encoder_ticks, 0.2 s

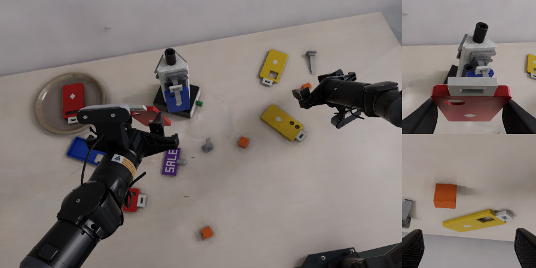R joints -26 114 -63 71 22 82, 466 -369 71, 64 18 -74, -29 96 -2, 80. L joints -39 87 -57 62 14 -83, 376 69 255, 80 -32 -50, -27 -95 17, 59. Camera 116 11 764, 37 -8 -92, -21 -98 0
1756,3347,1333,2860,2299,2977,80,1604,3042,1404,2755,2208,1104,59

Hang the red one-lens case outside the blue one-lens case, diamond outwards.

1724,3366,1344,2884,2275,2991,81,1560,3116,1369,2774,2297,1037,18
